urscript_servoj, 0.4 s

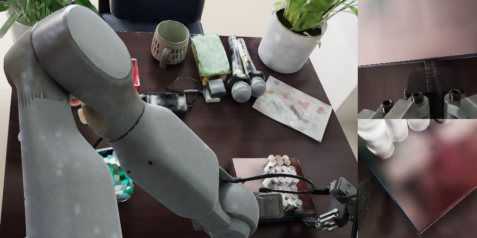R joints 23 -9 -90 114 51 -10 -27, 344 -289 18, 39 51 -77, 79 -61 -1, 88. L joints 141 84 -79 -118 -89 29 -40, 373 -128 29, 47 -37 -80, -87 0 -50, 0. Camera 4 217 853, 56 -23 -79, -13 -97 19
servoj([0.3928, -0.1591, -1.5777, 1.9939, 0.8829, -0.1663, -0.4782]) # right
rq_move(31) # right
servoj([2.4667, 1.4696, -1.3847, -2.0566, -1.5591, 0.5130, -0.7028]) # left
rq_move(255) # left

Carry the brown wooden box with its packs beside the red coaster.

servoj([0.3954, -0.1726, -1.5668, 1.9938, 0.8787, -0.1708, -0.4977]) # right
rq_move(0) # right
servoj([2.4500, 1.4443, -1.3765, -2.0899, -1.5540, 0.5092, -0.7100]) # left
